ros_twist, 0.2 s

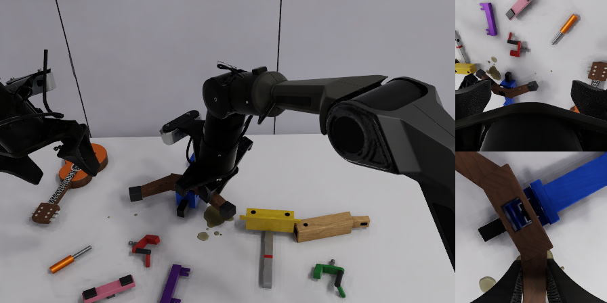R 422 -20 48, 14 14 -98, 68 -73 -1, 18. L 355 190 169, 11 -41 -91, 30 88 -36, 100. Camera -181 -3 618, 78 -6 -62, -8 -100 0

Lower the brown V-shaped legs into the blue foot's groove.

right_twist: {linear: {x: 0.000, y: -0.002, z: 0.000}, angular: {x: 0.00, y: 0.00, z: 0.00}}
right_gripper: {position: 0.000}
left_twist: {linear: {x: 0.000, y: 0.000, z: 0.000}, angular: {x: 0.00, y: 0.00, z: 0.00}}
left_gripper: {position: 0.100}
